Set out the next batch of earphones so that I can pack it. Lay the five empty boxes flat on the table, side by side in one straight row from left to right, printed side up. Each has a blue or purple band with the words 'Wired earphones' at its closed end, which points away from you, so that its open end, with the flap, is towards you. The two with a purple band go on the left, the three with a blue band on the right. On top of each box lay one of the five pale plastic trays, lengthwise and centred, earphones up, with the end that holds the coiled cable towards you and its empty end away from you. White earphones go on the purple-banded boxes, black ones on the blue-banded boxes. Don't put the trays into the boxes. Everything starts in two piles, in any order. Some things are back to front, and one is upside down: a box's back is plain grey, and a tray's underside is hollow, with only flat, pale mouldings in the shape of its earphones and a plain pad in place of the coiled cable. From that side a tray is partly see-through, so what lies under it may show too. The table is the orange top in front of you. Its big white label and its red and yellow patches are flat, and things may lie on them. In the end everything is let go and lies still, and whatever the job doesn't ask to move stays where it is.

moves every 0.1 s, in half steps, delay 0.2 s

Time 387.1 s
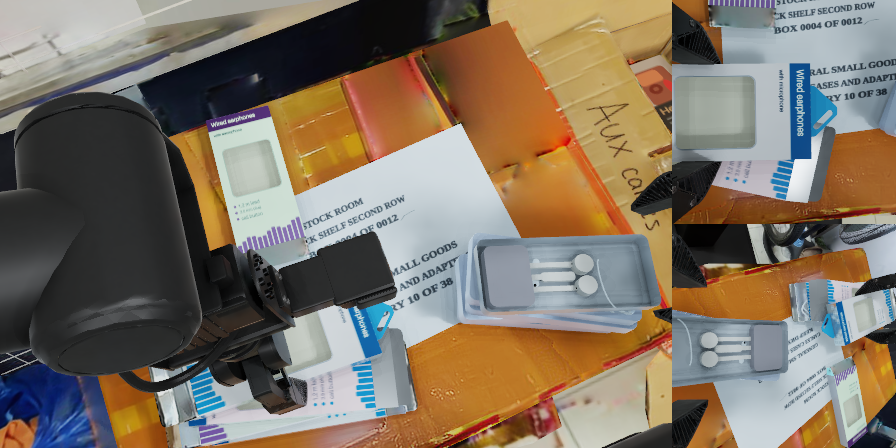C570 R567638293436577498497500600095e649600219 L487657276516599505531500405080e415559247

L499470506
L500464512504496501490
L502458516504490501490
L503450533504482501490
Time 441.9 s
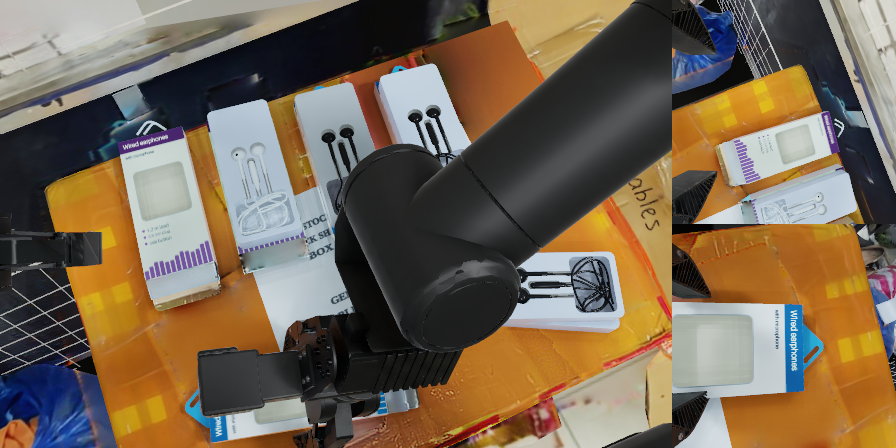C570 R489669268470595495486501599080e568560302 L435630294499594534600501502099e395569208

R537454552502524500490
R542462557502526500490
R542472557500524500490
R536482544500518500490
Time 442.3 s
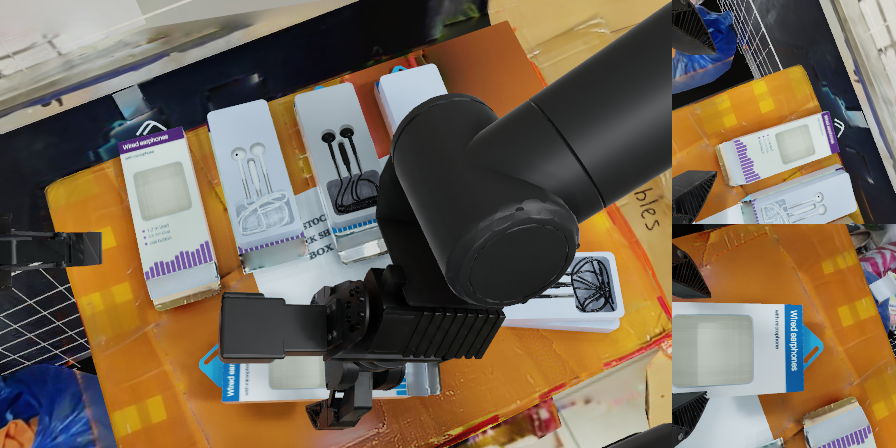C570 R496661276469595500502500600080e579556301 L435630294499594534600501502099e395569208

R536484544500520500490
R542484548500524498490
R534486543500520498490
R534488545500520500490
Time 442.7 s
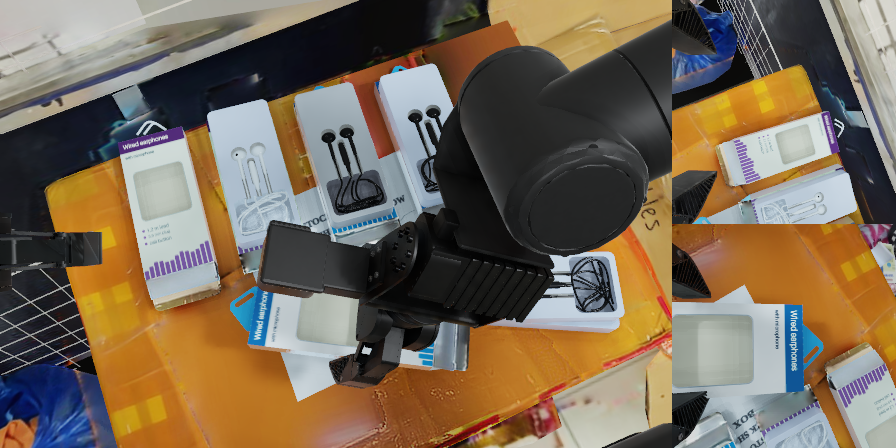C570 R504657286469595505518501598080e590554300 L435630294499594534600501502099e395569208

R541488552500524500490
R534492543500520500490
R534492543500520500490
R541492550500524500490
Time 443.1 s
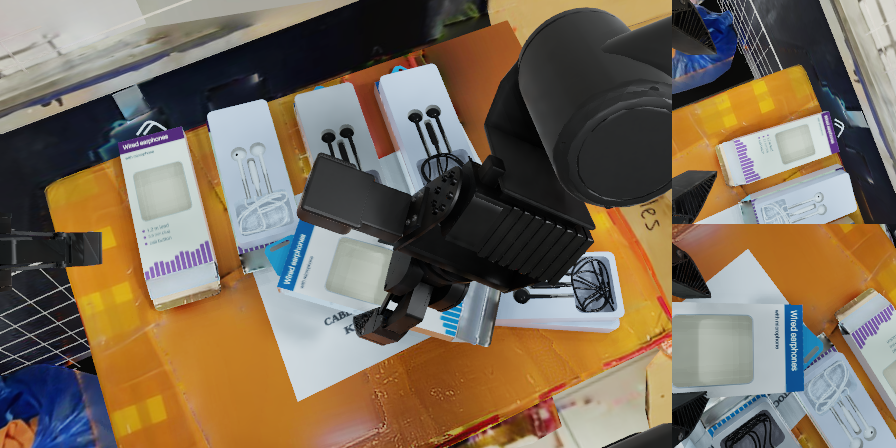C570 R510655295470595509531501595080e599554297 L435630294499594534600501502099e395569208

R532494541500518500490
R532496541500520500490
R541496550500526500490
R531496541500520500490
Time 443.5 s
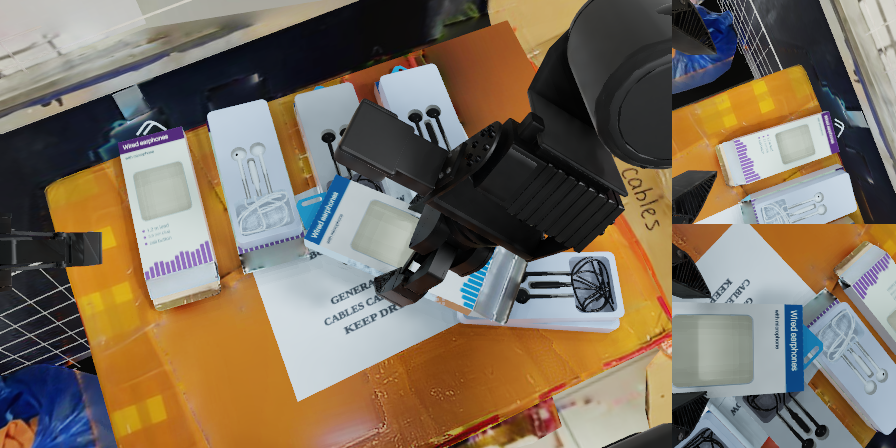C570 R517654304472595513545501589080e606554295 L435630294499594534600501502099e395569208

R531498539500520500490
R539500550500526500490
R529500538500518500490
R529500537500518500490
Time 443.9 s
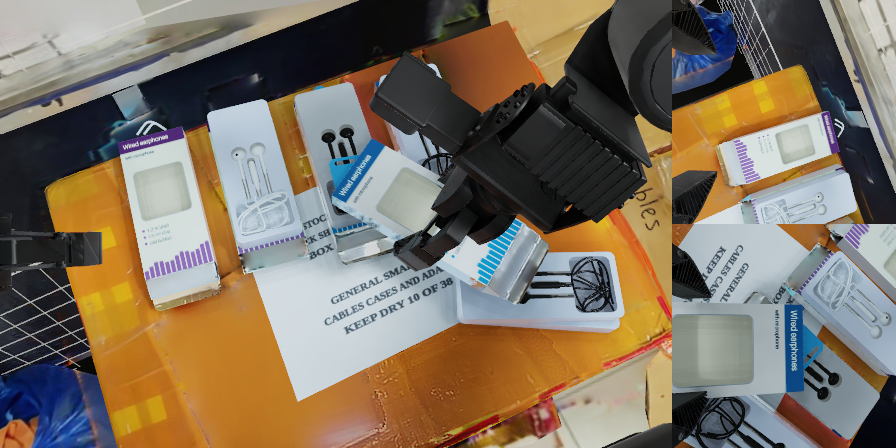C570 R525654313475595518559501581080e611556293 L435630294499594534600501502099e395569208

R538502548500526500490
R527502536500520500490
R526502532500520500490
R536504544500526500490
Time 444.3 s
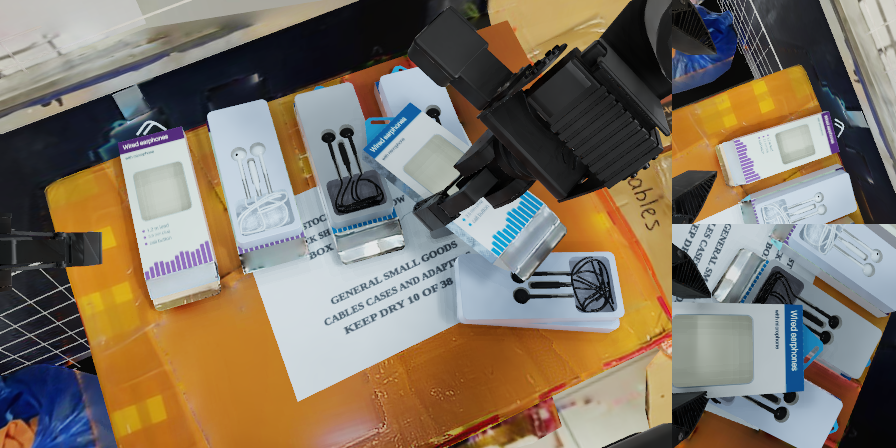C570 R531654321478595521570500572080e616557291 L435630294499594534600501502099e395569208

R545508555500530500490
R543510553500532500490
R540512548498532500490
R538514546498530500490
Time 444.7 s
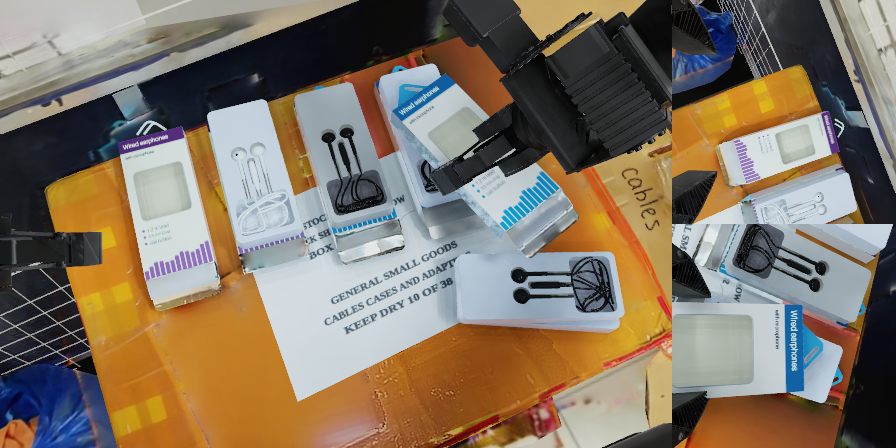C570 R539655331483595525583500556080e618559290 L435630294499594534600501502099e395569208

R538516546500530500490
R536518542500530500490
R533518537498524500490
R528516530498518500490
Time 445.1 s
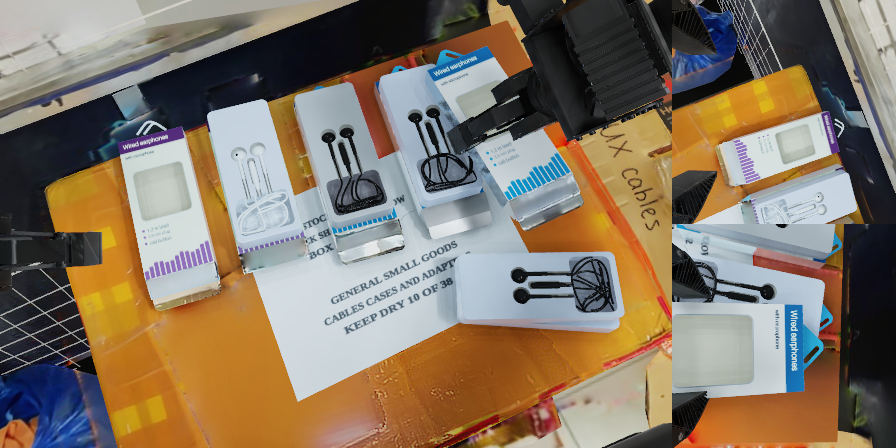C570 R546658340489595528593500537080e619561289 L435630294499594534600501502099e395569208

R519512521500512500490
R514512514500506500490
R514512516
R514510514500504500490
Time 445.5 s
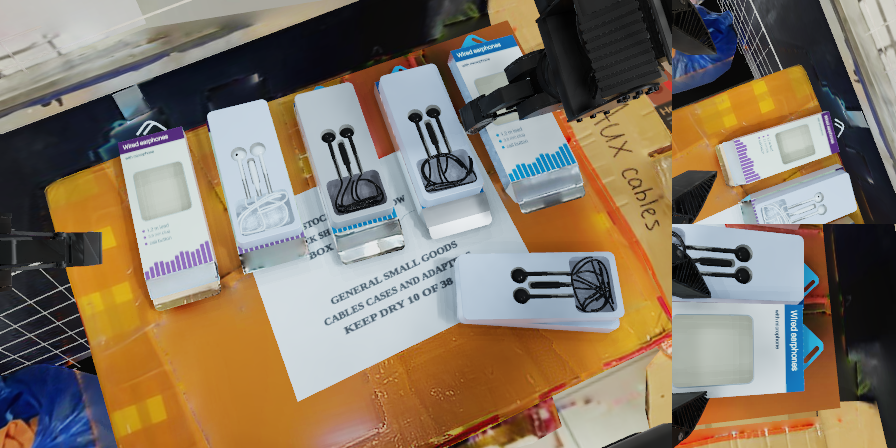C570 R550660345491595529596500529080e619562290 L435630294499594534600501502099e395569208

R511508510
R509508509
R509510509
R509510507
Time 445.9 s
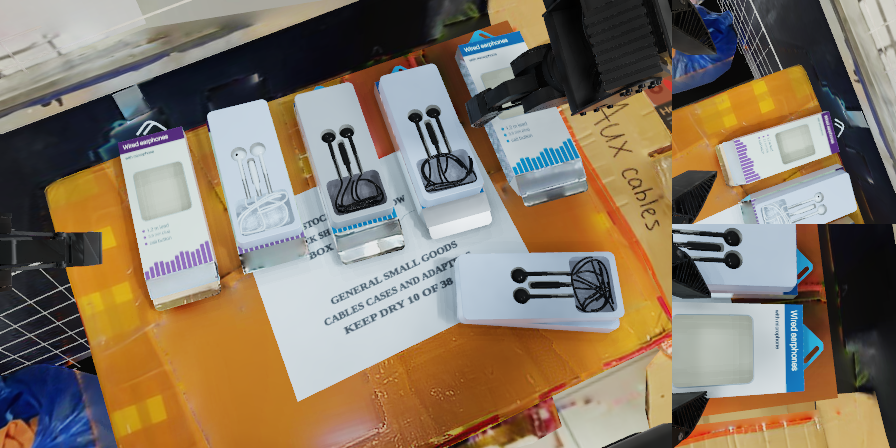C570 R552661348491595529596500527080e619563290 L435630294499594534600501502099e395569208

R507510507
R503508505
R502504500
hold
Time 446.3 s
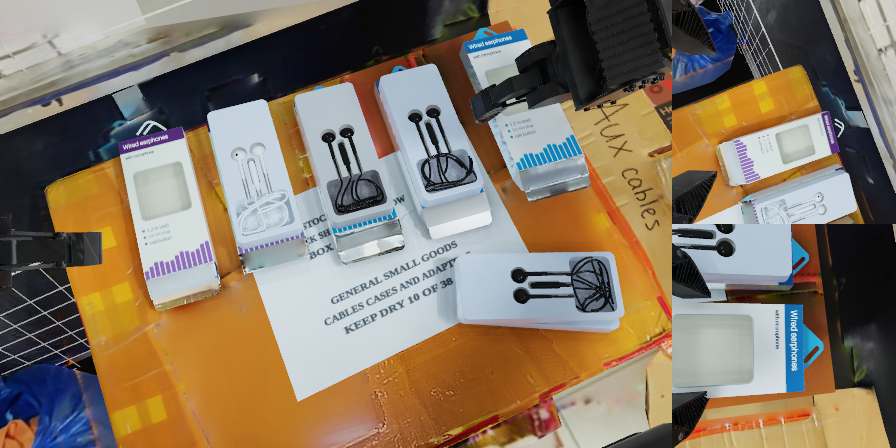C570 R554663350491595529596500527080e619563290 L435630294499594534600501502099e395569208

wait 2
R498522502
R497542504
R500552498
R500548498
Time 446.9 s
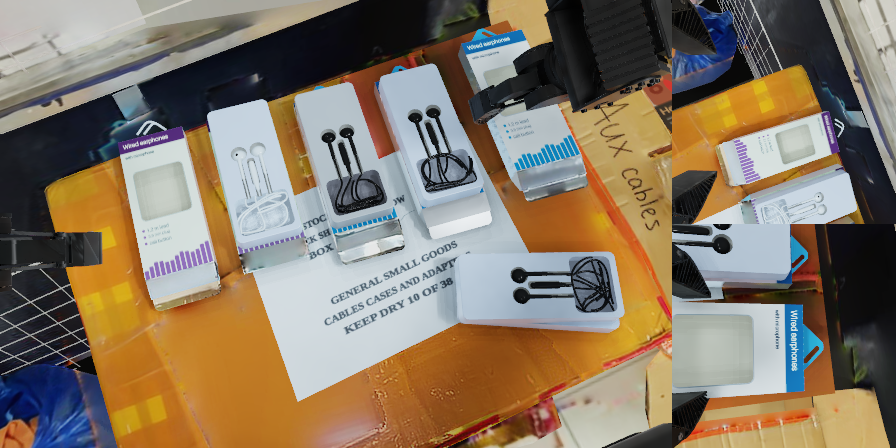C570 R554667350491595530596501527080e618564291 L435630294499594534600501502099e395569208

R498532498500500500514
R500520498
R498506498500500500506
R498500498
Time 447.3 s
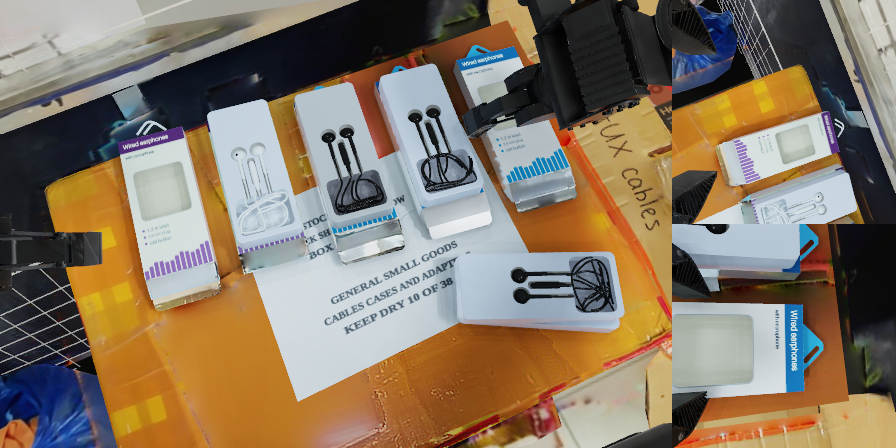C570 R554673351491595530596500527087e617567292 L435630294499594534600501502099e395569208

R498486500
R498474500
R498462498500498500500
R497456495
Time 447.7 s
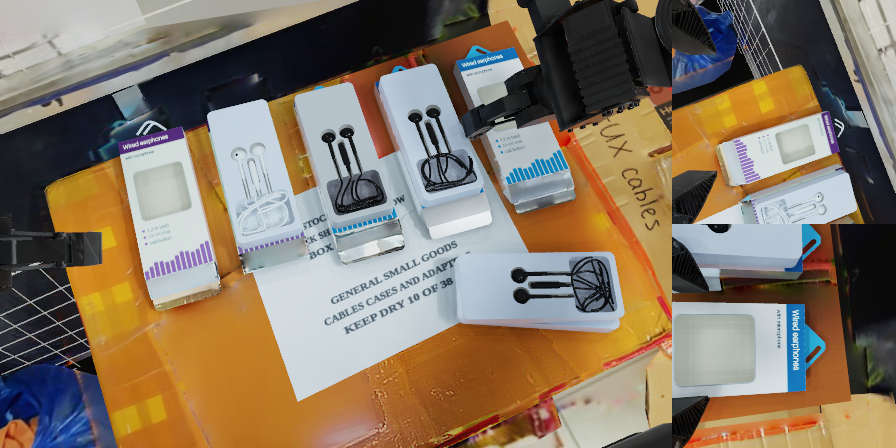C570 R554672350492595529596500527088e617566292 L435630294499594534600501502099e395569208

R496458485500490502500
R497466475500482502500
R500476460498474500500
R498484447498468500500
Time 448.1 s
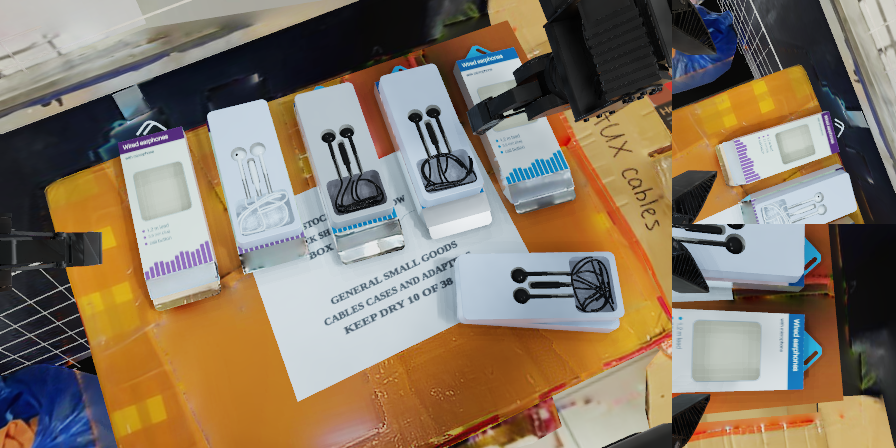C570 R554665347490596528594500534088e620564289 L435630294499594534600501502099e395569208

R500490441496466499500
R500492441496464499500
R500492443498464498505
R500492443498466498505
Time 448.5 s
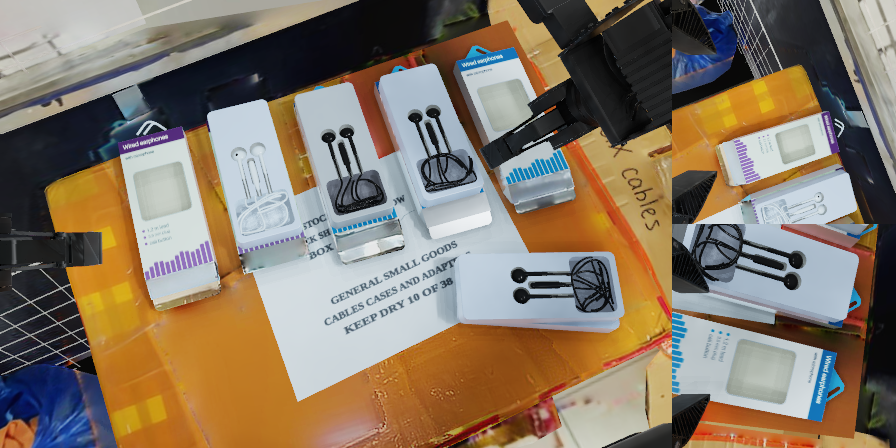C570 R554663335484596522583501556088e625563286 L435630294499594534600501502099e395569208

R498492445498464500506
R498490447498464500500
R498490447498464498500
R497490449498464498500
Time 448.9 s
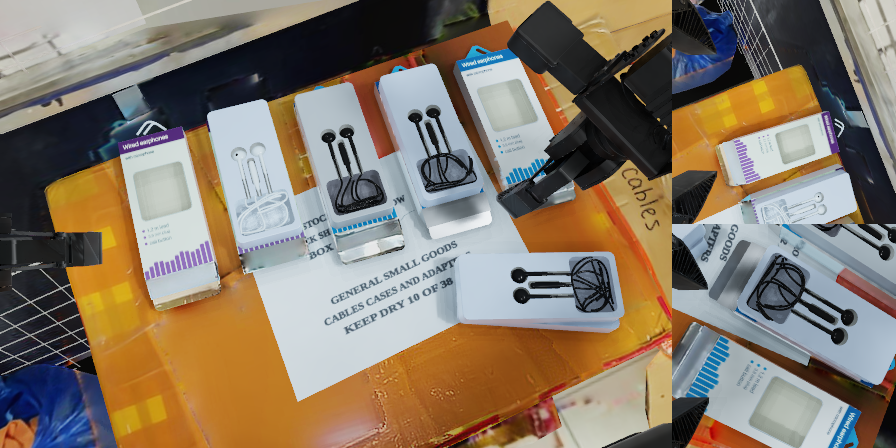C570 R555662323481597515565501576093e628563283 L435630294499594534600501502099e395569208

R499492451498466498500
R499492451498466498500
R499492451498464498500
R498492455500464498500
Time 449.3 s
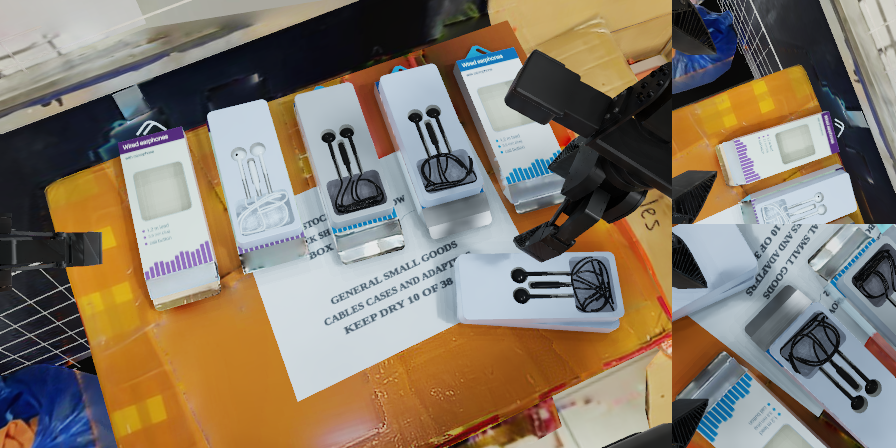C570 R555661313480598509543501590094e631562280 L435630294499594534600501502099e395569208

R498492457500464498500
R498494457500464498500
R498494459500466498500
R499494464500472498500
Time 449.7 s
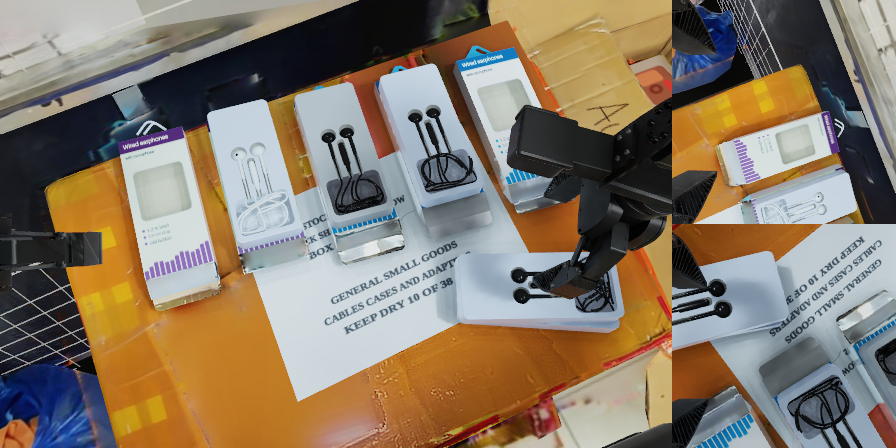C570 R555660304481598503518501598094e632563279 L435630294499594534600501502099e395569208

R499496478500482498500
R499496482500490500500
R499496482500492500500
R500498484500492500500
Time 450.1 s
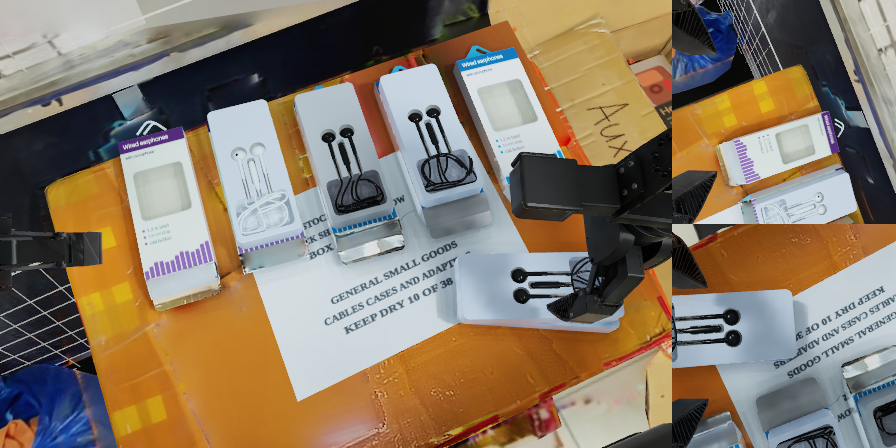C570 R556659298482598500504501600094e633563277 L435630294499594534600501502099e395569208

R500498488500494498500
R500498486e498490498
R500498486
R500498486500496500500
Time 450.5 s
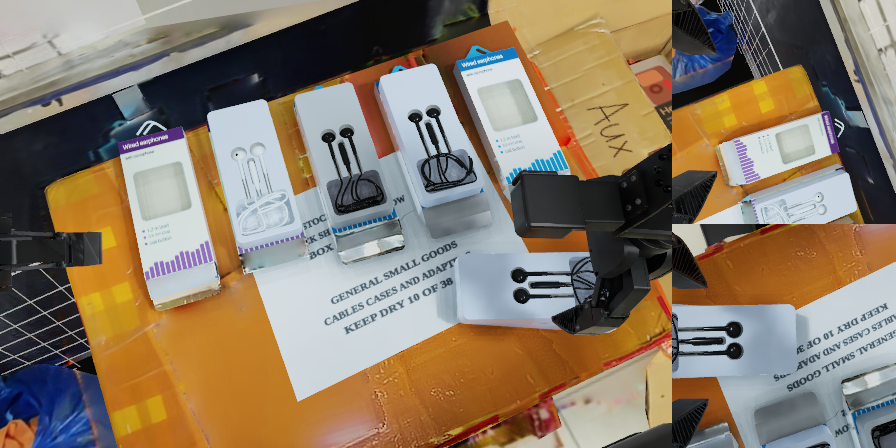C570 R556659296483599499500501600094e634563277 L435630294499594534600501502099e395569208

R499498490
R499498496
hold
hold
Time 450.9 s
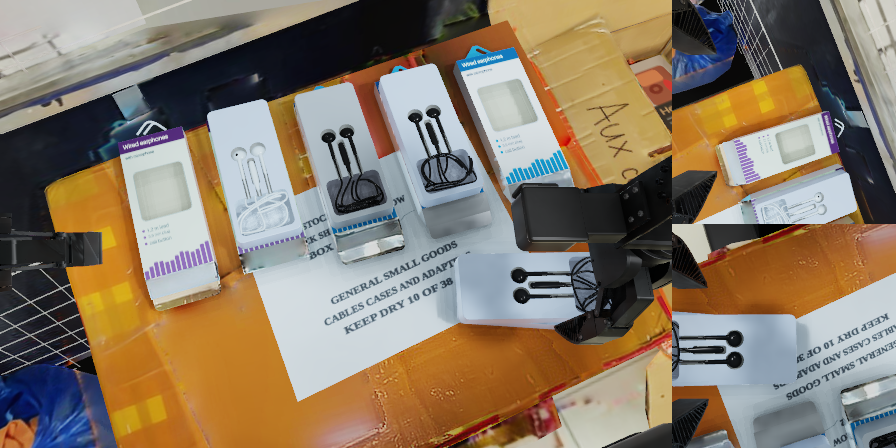C570 R556659294483599499498501600094e634562277 L435630294499594534600501502099e395569208

hold
R498520502
R497540504
R501552496
R499550494
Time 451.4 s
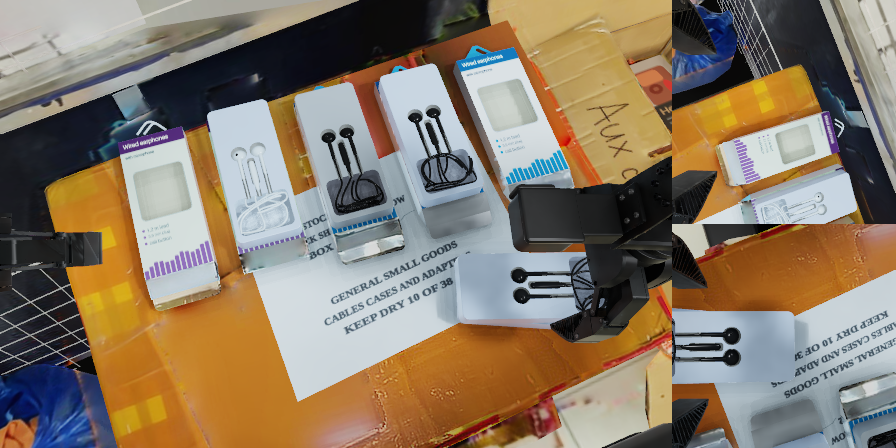C570 R555662295482598500498500600094e633563278 L435630294499594534600501502099e395569208

R499536494498502500477
R501522496498502500477
R501510496498500500460
R500504498500500500460
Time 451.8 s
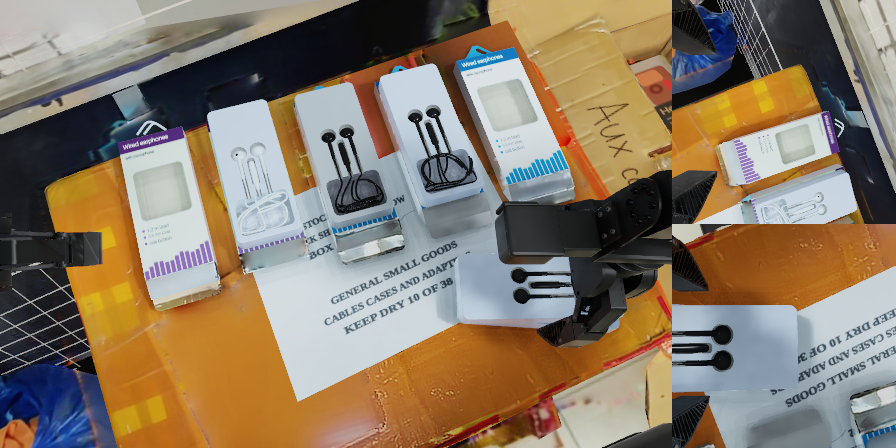C570 R555669294483598499499500600078e631565280 L435630294499594534600501502099e395569208

R500502498500500500461
R500502498500500500461
R500502498500500500461
R500500498
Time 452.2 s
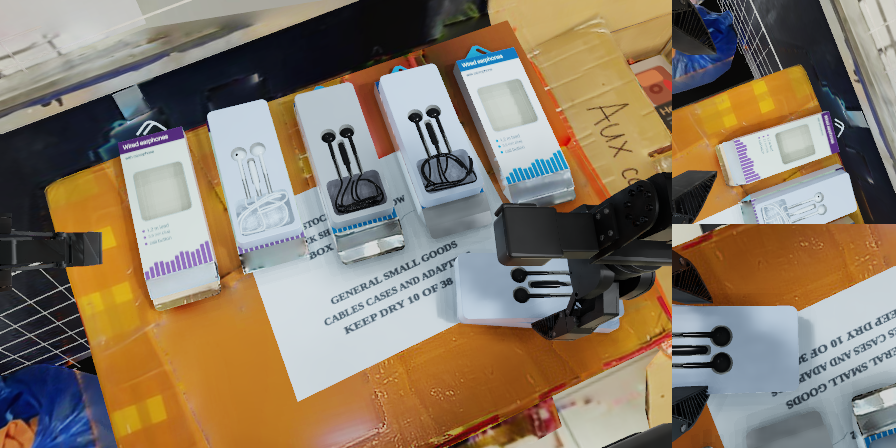C570 R555669294483598500499500600072e631565280 L435630294499594534600501502099e395569208

hold
R500488498
R500478500
R496464512500506502490
R497458520500510502490
R496462540502520500490
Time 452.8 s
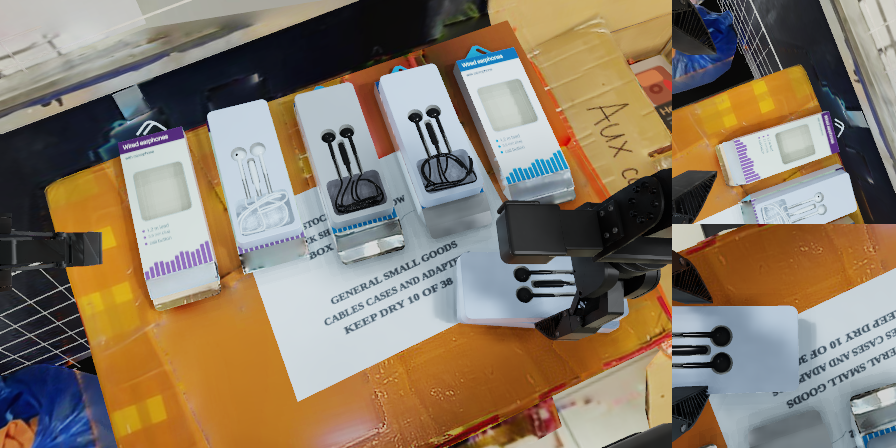C570 R555666294483599498500502600072e631563280 L435630294499594534600501502099e395569208

R497468552502528500490
R497476564502534500490
R499484566502536500490
R499488566502538500490
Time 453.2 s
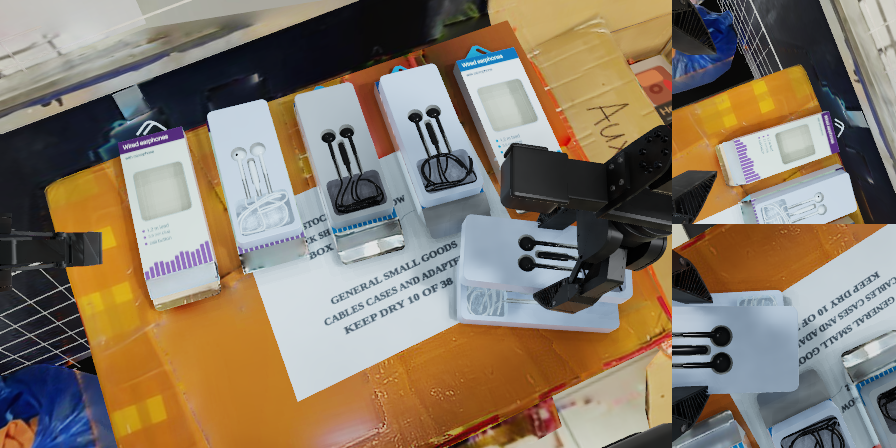C570 R555659303483598502519501598072e630560280 L435630294499594534600501502099e395569208

R499492564500538500490
R499498563500538500490
R499500561500538500490
R502502557498536500490
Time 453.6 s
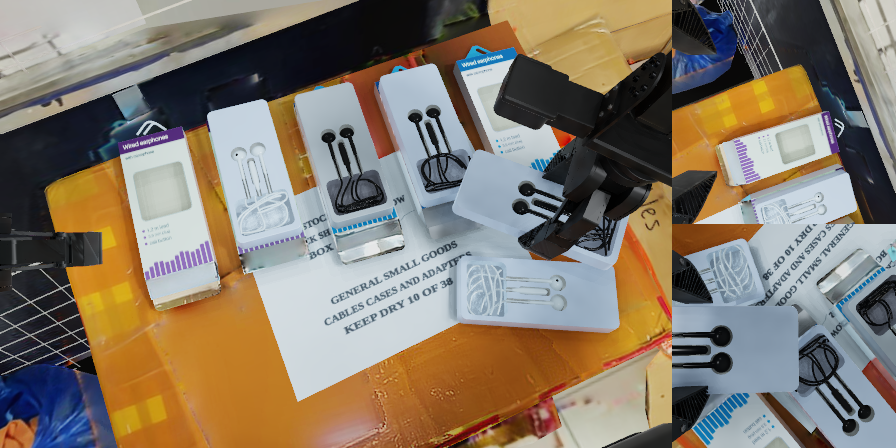C570 R554657316484598508546500589072e626558283 L435630294499594534600501502099e395569208

R502502557500536500490
R502504555500538500490
R502506553500538500490
R503508551500538500490
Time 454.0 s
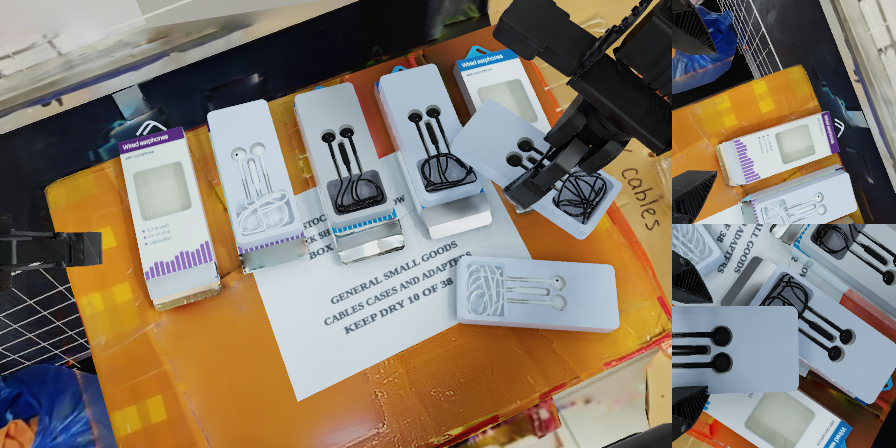C570 R554657328486598511568501573072e621557286 L435630294499594534600501502099e395569208

R501510549500536500490
R503512547500536498490
R502512545498538498490
R502512541498534500490
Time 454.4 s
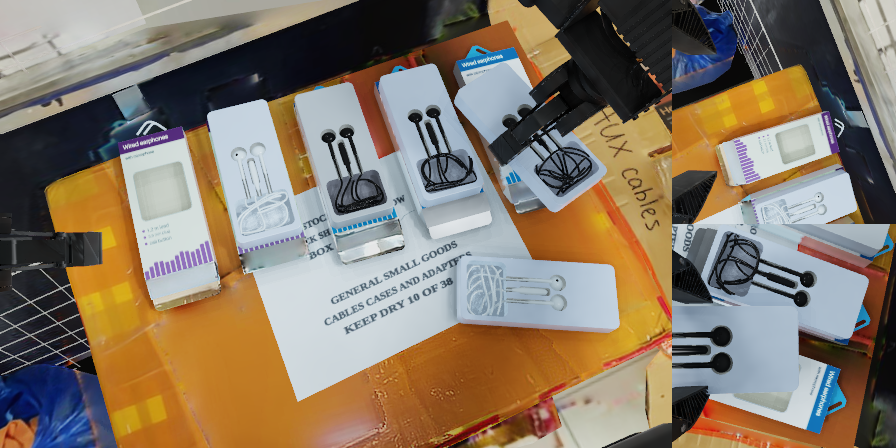C570 R554658338489598515585501552072e617556289 L435630294499594534600501502099e395569208

R503512535500528500490
R503510521500518500490
R502510516500512500490
R502510516500510500490
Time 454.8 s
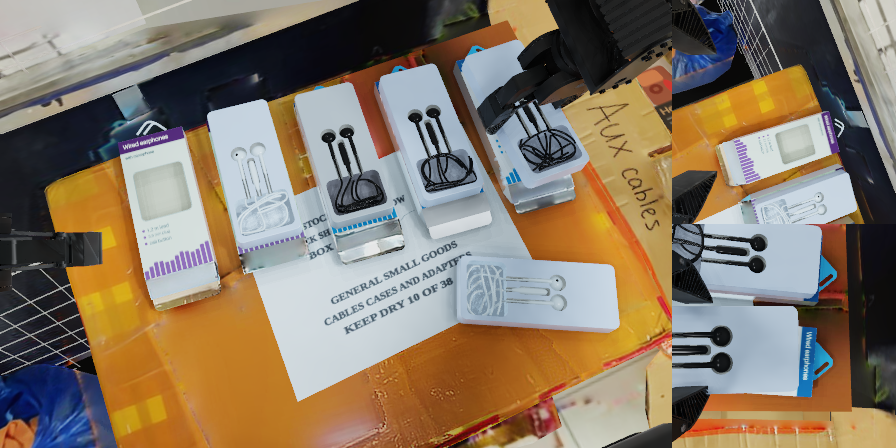C570 R554659345492598517594501534072e613557292 L435630294499594534600501502099e395569208

R502510516500510498490
R502508512500508498490
R501508510
R501508510
